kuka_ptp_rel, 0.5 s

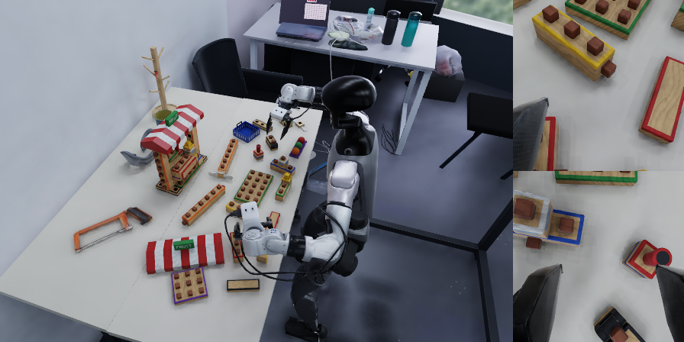R joints -43 -73 18 -6 19 28 78, 282 -178 125, 16 53 -84, 99 -11 12, 50. L joints -6 61 19 3 -27 20 -85, 235 220 97, 30 -79 -53, -90 -42 12, 82. Camera 13 864 972, 23 -68 -70, -95 -31 0

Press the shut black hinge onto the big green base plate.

R: PTP_REL {A1 -13.94, A2 3.41, A3 21.42, A4 5.47, A5 -25.70, A6 -19.97, A7 3.67}
R: GRIP(49.8)
